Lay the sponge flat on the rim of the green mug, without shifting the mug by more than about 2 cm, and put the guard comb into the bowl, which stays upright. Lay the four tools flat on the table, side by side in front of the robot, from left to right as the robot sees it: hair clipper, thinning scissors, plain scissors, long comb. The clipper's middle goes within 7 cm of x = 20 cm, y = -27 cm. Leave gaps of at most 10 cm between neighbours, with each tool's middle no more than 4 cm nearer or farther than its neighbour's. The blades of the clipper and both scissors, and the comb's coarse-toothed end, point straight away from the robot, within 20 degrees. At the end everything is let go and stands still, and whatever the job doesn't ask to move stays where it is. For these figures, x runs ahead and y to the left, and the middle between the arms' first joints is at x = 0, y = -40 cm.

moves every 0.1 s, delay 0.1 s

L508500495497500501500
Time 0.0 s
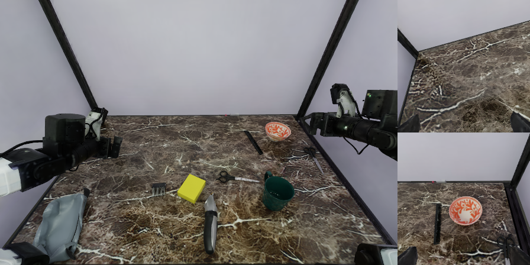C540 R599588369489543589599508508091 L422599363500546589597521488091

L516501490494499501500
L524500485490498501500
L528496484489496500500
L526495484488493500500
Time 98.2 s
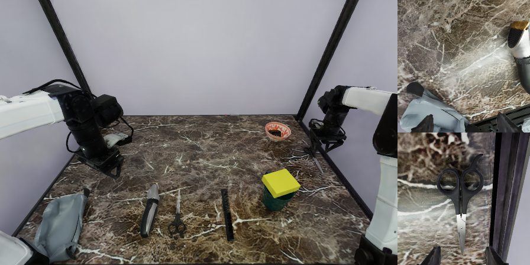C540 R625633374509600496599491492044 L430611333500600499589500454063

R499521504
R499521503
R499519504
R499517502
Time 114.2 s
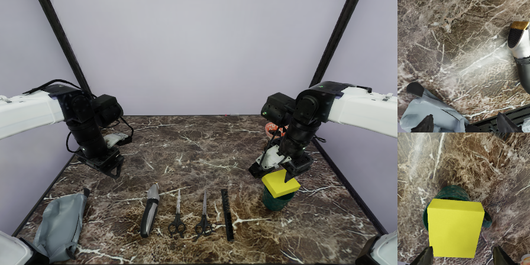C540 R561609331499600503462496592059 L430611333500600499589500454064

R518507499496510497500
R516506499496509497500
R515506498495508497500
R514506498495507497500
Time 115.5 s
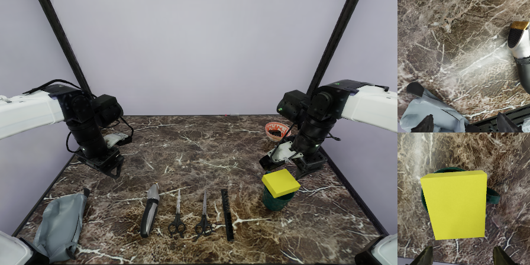C540 R570609332499600503476497597059 L430611333500600499589500454064

R503506497496502498500
R502505497497502498500
R502504499497501499500
R501504499
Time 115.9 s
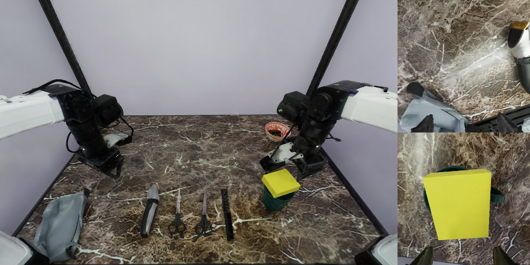C540 R570609331500600501478499598059 L430611333500600499589500454064

R500504500
R499502500
hold
hold
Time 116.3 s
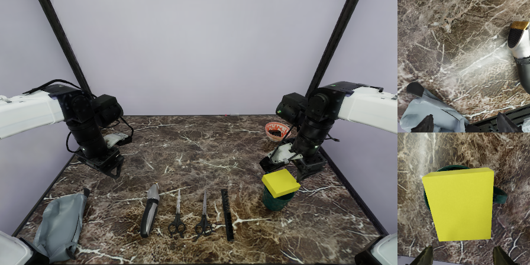C540 R571610331501600499479501598059 L430611333500600499589500454064

hold
hold
hold
hold
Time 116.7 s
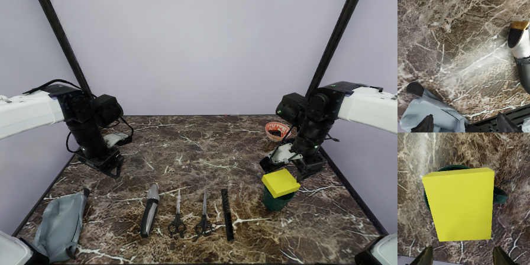C540 R571610331501600499479501598059 L430611333500600499589500454064

hold
hold
hold
hold
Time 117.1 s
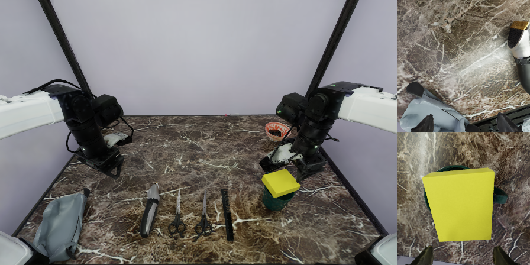C540 R571610331501600499479501598059 L430611333500600499589500454064

hold
hold
hold
hold
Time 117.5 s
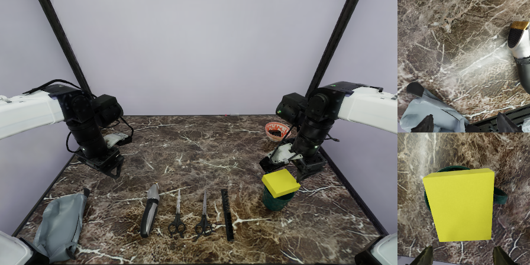C540 R570610331501600499479501598059 L430611333500600499589500454064

done
